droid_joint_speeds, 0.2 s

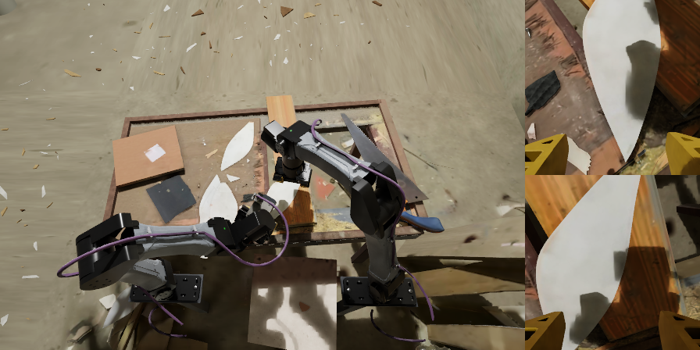R joints 41 119 103 -75 5 54, 308 -64 97, 5 -8 -100, -24 -97 7, 54. L joints -67 82 38 -9 -27 -26, 199 34 69, 63 -31 -71, -50 -86 -7, 57. Camera -133 11 922, 49 2 -87, 2 -100 -1

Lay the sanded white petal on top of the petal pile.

[-0.64, -0.89, -0.93, 0.40, 0.00, -0.91, 0.42, 0.51, 0.96, 1.60, -1.64, 0.84, 0.14, 0.15]
